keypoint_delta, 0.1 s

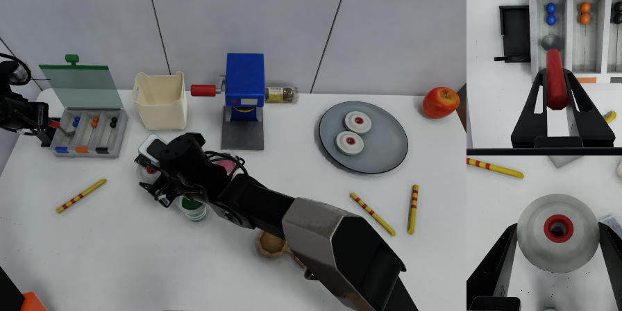R -165 550 283, -72 53 45, 52 -1 85, 69. L -423 532 399, 1 88 48, 100 1 -3, 15. Camera 656, 0 86 50, 100 0 0

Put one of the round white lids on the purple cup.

R500507500523502534481503465 L500500500485500501515500500
